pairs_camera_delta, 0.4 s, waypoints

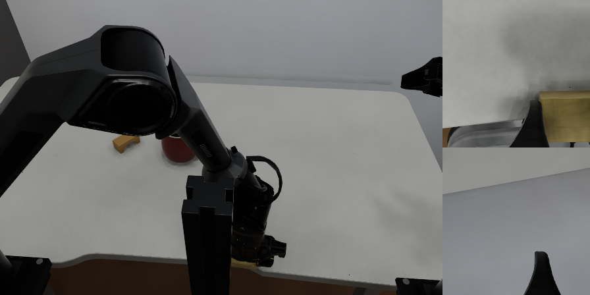R 320 -101 608, -43 -7 90, -90 -9 -44, 47. L 39 203 705, 2 55 83, 99 12 -10, 57. Camera 653, 0 -72 -70

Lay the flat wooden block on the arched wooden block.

R: position x=+0 y=+0 z=+0 rotation rx=-0.1 ry=+0.0 rz=+0.1 grip=+1 | L: position x=+0 y=-25 z=-23 grip=-41
